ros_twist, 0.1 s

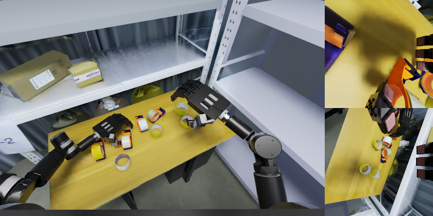R 583 -130 372, -1 91 -42, 100 -1 -5, 95, tips -33 88 164, 16 190 211, 12 214 185, 12 233 155. L 656 260 34, -9 -87 -48, -94 -8 33, 100, tips -31 -94 161, 19 -200 201, 13 -225 176, 11 -242 145. Base. Camera 113 -3 932, 67 -1 -75, 0 -100 1

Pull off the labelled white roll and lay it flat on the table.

right_twist: {linear: {x: 0.000, y: 0.000, z: 0.000}, angular: {x: 0.00, y: 0.00, z: 0.00}}
right_gripper: {position: 0.095}
right_thumb: {thumb_x: 0.000, thumb_y: 0.000, thumb_z: 0.000}
right_index: {index_x: 0.000, index_y: 0.000, index_z: 0.000}
right_middle: {middle_x: 0.000, middle_y: 0.000, middle_z: 0.000}
right_ring: {ring_x: 0.000, ring_y: 0.000, ring_z: 0.000}
left_twist: {linear: {x: 0.024, y: -0.030, z: 0.005}, angular: {x: 0.00, y: 0.00, z: 0.00}}
left_gripper: {position: 0.094}
left_thumb: {thumb_x: 0.000, thumb_y: 0.000, thumb_z: 0.000}
left_index: {index_x: -0.079, index_y: 0.051, index_z: -0.034}
left_middle: {middle_x: -0.075, middle_y: 0.053, middle_z: -0.031}
left_ring: {ring_x: -0.080, ring_y: 0.058, ring_z: -0.031}
cmd_vel: {linear: {x: 0.000, y: 0.000}, angular: {z: 0.00}}
